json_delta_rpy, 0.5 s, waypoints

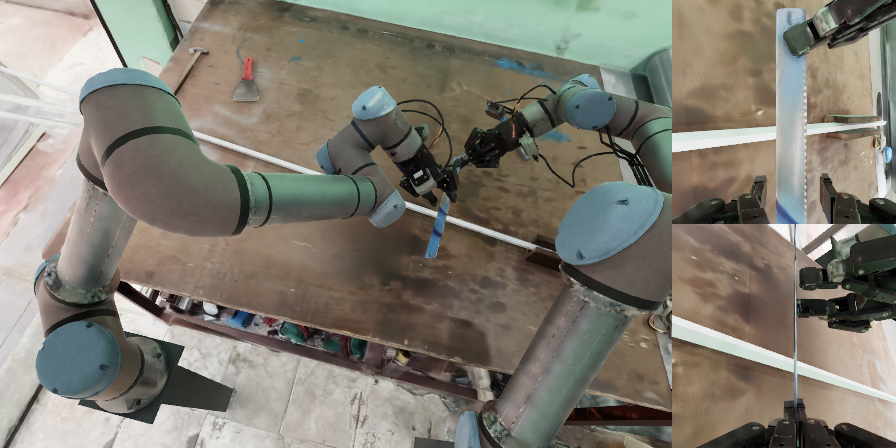R 652 -191 143, -35 69 -64, 9 70 71, 3. L 526 -159 149, -10 -70 -71, -10 -70 70, 47. Camera -3 21 874, 48 7 -88, 23 -97 5

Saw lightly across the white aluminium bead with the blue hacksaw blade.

{"right": {"position": {"x": 8.3, "y": -126.5, "z": 0.3}, "rotation": {"roll": -12.6, "pitch": 1.8, "yaw": -0.1}, "grip": 0.00}, "left": {"position": {"x": 7.7, "y": 6.3, "z": 9.3}, "rotation": {"roll": 5.3, "pitch": 10.3, "yaw": 15.4}, "grip": 0.58}}
